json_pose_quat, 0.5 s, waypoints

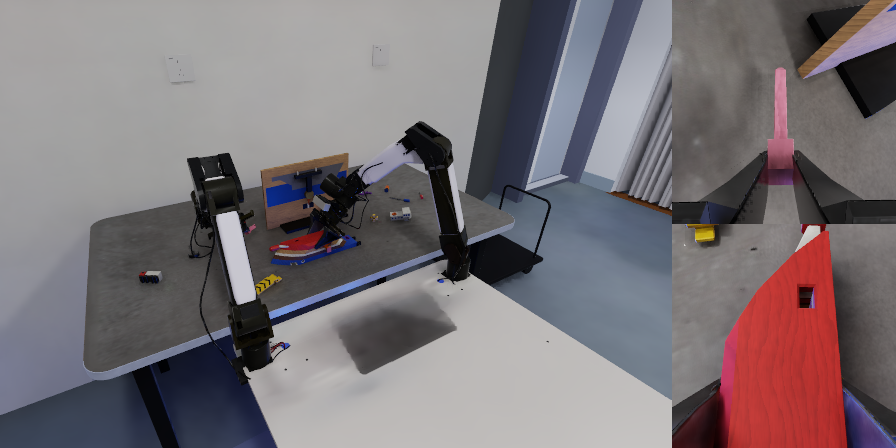R 304 7 48, 0 70 -71, 100 1 0, 54. L 464 170 54, 40 -65 -64, -45 -75 48, 12. Camera -577 430 666, 75 -43 -49, -50 -87 0
{"right": {"position": [0.304, 0.007, 0.048], "rotation": [0.269, -0.652, -0.656, -0.270], "gripper": 0.054}, "left": {"position": [0.464, 0.170, 0.054], "rotation": [0.317, 0.893, -0.153, 0.281], "gripper": 0.012}}

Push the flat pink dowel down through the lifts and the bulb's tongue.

{"right": {"position": [0.302, 0.009, 0.049], "rotation": [0.273, -0.646, -0.660, -0.270], "gripper": 0.013}, "left": {"position": [0.449, 0.140, 0.075], "rotation": [0.363, 0.915, 0.006, 0.174], "gripper": 0.000}}
